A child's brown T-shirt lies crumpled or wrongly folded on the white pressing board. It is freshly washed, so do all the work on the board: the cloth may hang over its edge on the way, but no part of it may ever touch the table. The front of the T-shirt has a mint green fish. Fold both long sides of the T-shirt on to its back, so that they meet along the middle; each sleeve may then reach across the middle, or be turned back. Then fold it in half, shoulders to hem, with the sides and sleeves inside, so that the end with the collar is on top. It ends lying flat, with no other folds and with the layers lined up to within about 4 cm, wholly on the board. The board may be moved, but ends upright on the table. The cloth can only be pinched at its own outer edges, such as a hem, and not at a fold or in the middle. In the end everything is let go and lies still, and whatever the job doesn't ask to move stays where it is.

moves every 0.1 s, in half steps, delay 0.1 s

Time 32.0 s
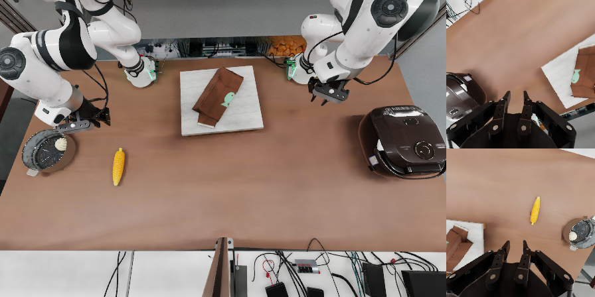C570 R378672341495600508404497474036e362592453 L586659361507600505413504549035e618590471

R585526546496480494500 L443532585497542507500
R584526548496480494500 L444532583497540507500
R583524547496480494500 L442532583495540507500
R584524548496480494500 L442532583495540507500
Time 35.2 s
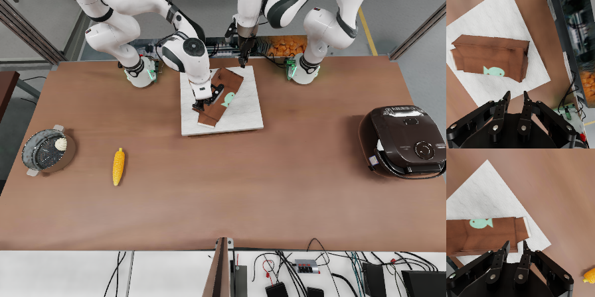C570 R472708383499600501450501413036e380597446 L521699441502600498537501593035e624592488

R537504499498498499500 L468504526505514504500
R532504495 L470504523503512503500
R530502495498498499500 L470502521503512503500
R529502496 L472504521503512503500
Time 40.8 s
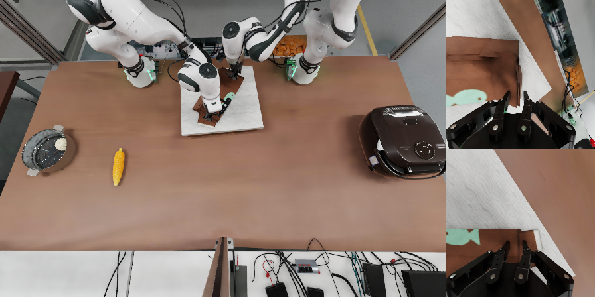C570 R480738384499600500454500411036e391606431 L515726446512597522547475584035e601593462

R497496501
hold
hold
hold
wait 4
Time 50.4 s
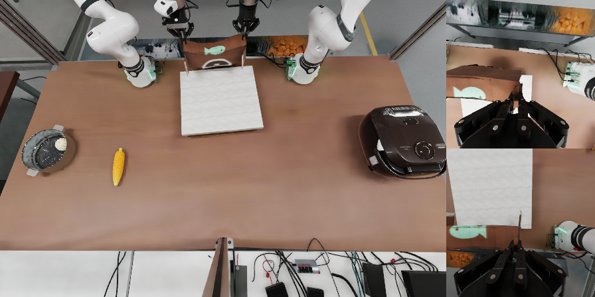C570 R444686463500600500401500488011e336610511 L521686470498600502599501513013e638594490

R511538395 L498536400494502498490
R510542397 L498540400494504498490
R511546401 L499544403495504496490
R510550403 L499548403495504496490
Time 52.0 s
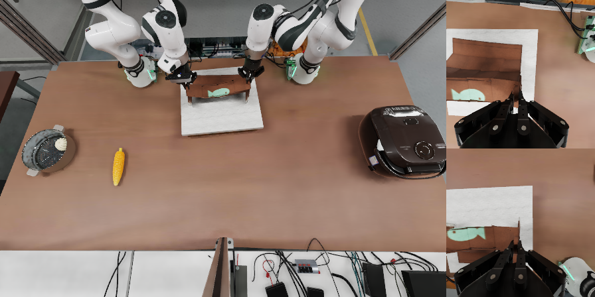C570 R448705410501600499400501490011e364594485 L528706420497600501599503513013e623590477

R520574437 L489572425498504495490
R520572448 L489568434498504493490
R519560462 L489556446498506493490
R517554472 L487550456498506495490
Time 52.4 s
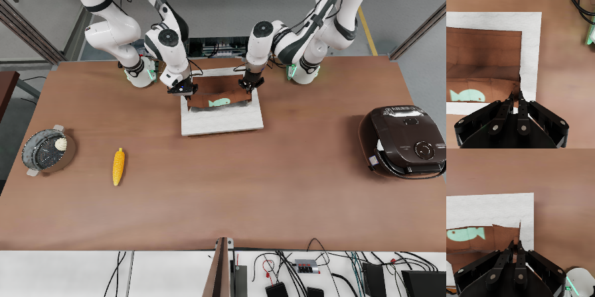C570 R449715399501600500401501490011e370592471 L529715409497600501599503514013e616590469

R516548481 L487544463498506495490
R515544484 L487540467498504495490
R513540488 L488538470498504495490
R513538490 L490534470498504495490
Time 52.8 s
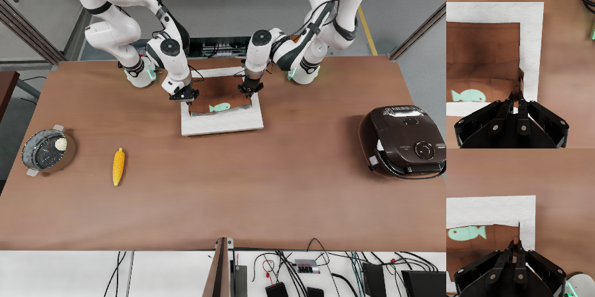C570 R450719395501600501401501489011e372592464 L528720406497600501599502514013e613591465

R514536492 L490534470498506495490
R514536492 L489534472498506495490
R514536492 L489534472497506497490
R515534495 L490530477497504497490
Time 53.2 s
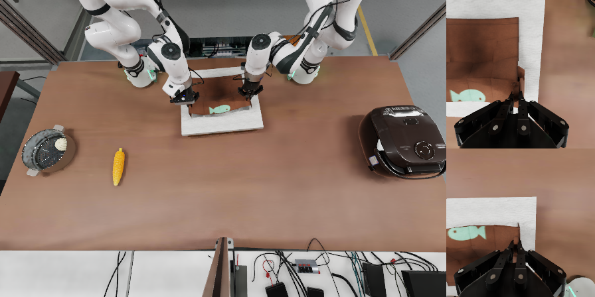C570 R450722394501600501401501488011e373593461 L529723404498600501599502514013e611591463

R513528499 L491526479498504495490
R513524501 L492522482498506495490
R512520502 L491518484498506495490
R512520502 L489518483498506495490
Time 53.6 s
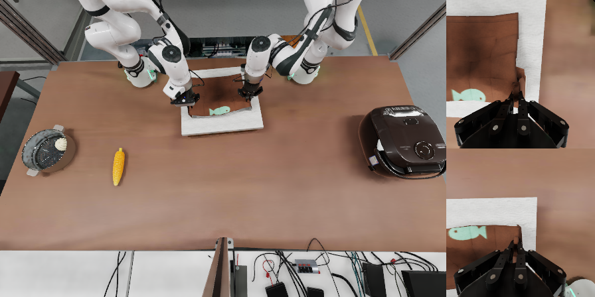C570 R450723393501600501401501488011e373593459 L528724404497600501599502514013e610591462

R512520502 L489518483498504495490
R512518507 L491516486
R510514508 L491514490
R508508507 L495510496
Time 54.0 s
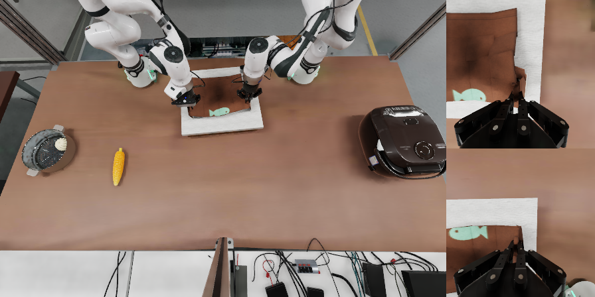C570 R451725393500600500401500488011e374593457 L528725402499600500599501511013e608592460

R505500504 L499504502
L505502504
R498496499 L507500505
R496496499 L507500505
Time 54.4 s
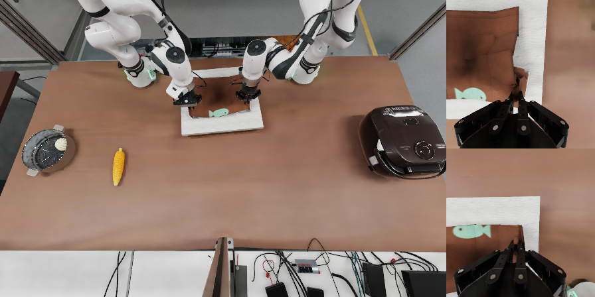C570 R452726394500600500401500488011e375593456 L527726401499600500599501511013e607592459

R496498499 L506500507
R496498499 L504500506
R496498499 L504500506
R496498499 L504500506
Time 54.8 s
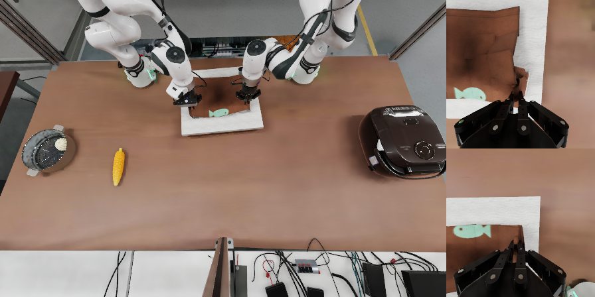C570 R452726393500600500401500488011e375593456 L527726401500600500599500512013e607592459

R496498500 L504500506
R496498500 L504500506
R497498501 L504500506
R497498501 L504500506
R497498501499500502524 L505500504500500500523
R497498501499500502524 L505498504500500500523
R497498501499500502524 L505498504500500500523
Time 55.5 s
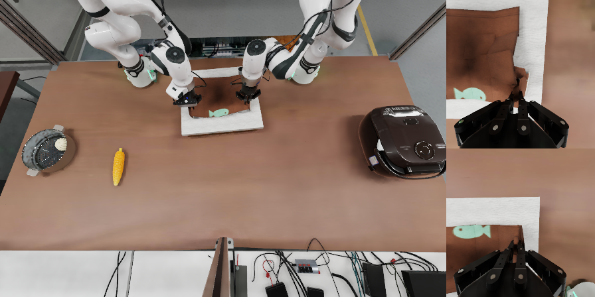C570 R452726393500600500401500488017e374593456 L526726401499600500599501512017e607592459

R497498501500500500513 L509500505500500500514
L509504505
L509504505
L506504507
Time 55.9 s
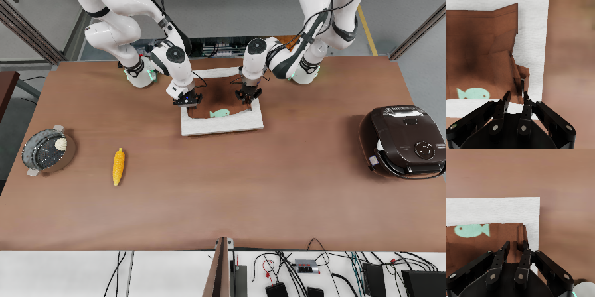C570 R452726393500600500401500488035e374593456 L527726401499600499599501512035e607592459

L504504506
L502504505
L500504504
L500502504
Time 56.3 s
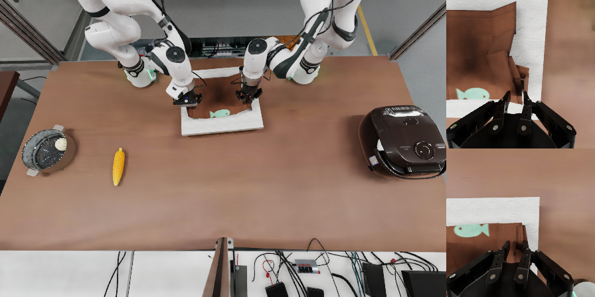C570 R452726393500600500401500488035e374593457 L527726401499600499599501512035e608592460

R498472510502494501500 L498474512502494501500
R497442518502488501500 L496444520502488501500
R501438537500474500500 L494438536502474501500
R504444551501462498500 L487436551502464501500
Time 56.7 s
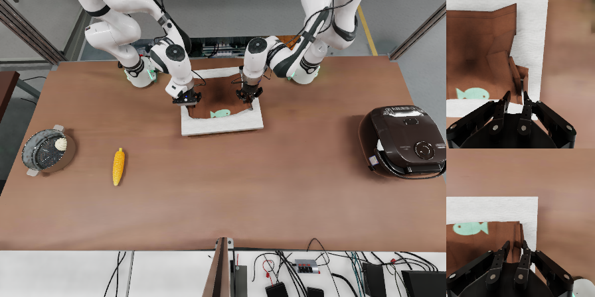C570 R451723394498600500401498485035e373593459 L528724403500600500599500516035e609592461

R503462563500452496500 L481446559500456504500
R498480572501448496500 L476454566500450504500
R491492572501446498500 L474462567502448507500
R489496573501446498500 L473464569502448507500
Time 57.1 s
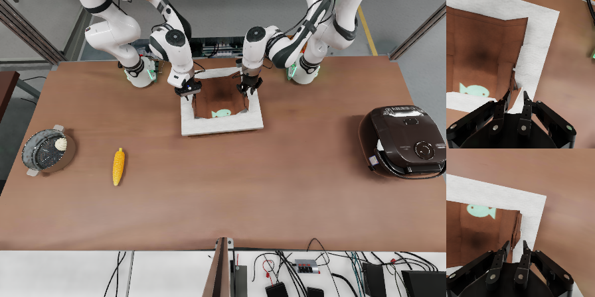C570 R452716403498600500407498464035e370592469 L528720411502600499593498537035e612591467

R491496572501444496500 L472464566502448507500
R491494572501444496500 L472462566502446507500
R492492570501444496500 L471460568502446507500
R492492570501446498500 L471460568502446507500
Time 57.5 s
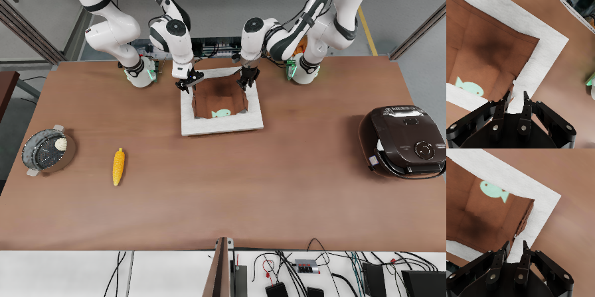C570 R451715412498600499418498442035e367592476 L527719420502600498581499558035e614590471

R492492570501446498500 L471460570502448507500
R492492570501444496500 L471460570503448508500
R492492570501444496500 L471460570503448508500
R492492570503444497500 L471460570503446508500
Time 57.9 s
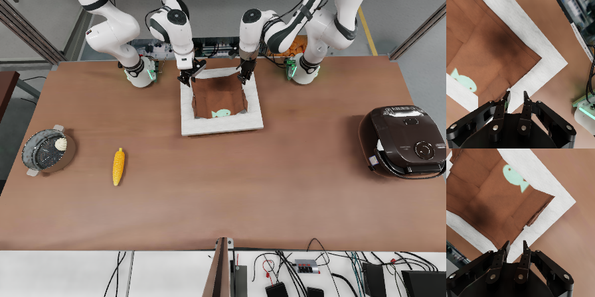C570 R451714423498600499437498422035e362593482 L525718429503600498562500578035e617590475

R492492570503446497500 L470460572502446507500
R494492571503446497500 L469458574502448507500
R495492569501444496500 L469458574502448507500
R495492569501444496500 L469458574503448508500
